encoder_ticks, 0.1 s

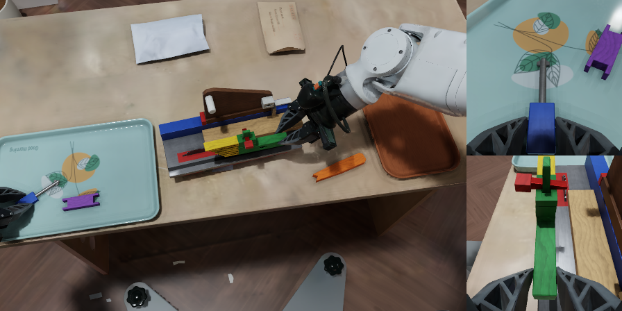R joints -1 -53 -38 -63 64 -14 55, 464 -110 90, -8 70 -71, 99 10 -2, 18. L joints 34 -25 7 -48 -57 -19 -56, 428 424 17, 36 -58 -73, -85 -53 0, 23. Camera 87 43 824, 43 -6 -90, -14 -99 0
2034,1449,1619,1326,2771,1894,2679,18,2430,1765,2127,1506,1399,1831,1414,23

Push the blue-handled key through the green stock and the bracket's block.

2002,1401,1685,1498,2776,1872,2799,0,2431,1767,2127,1503,1399,1829,1415,0
